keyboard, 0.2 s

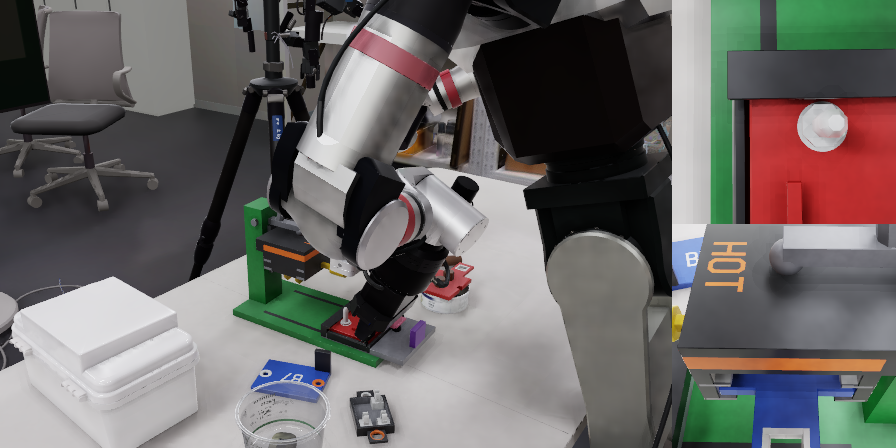R -2 448 1075, -44 58 -68, -84 0 54, 40. L 54 544 872, -35 91 23, 54 0 84, 24. Camera 590, 0 39 92, 100 0 0

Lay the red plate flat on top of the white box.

L> a2 r5 w2 k2 e1 l4 x12
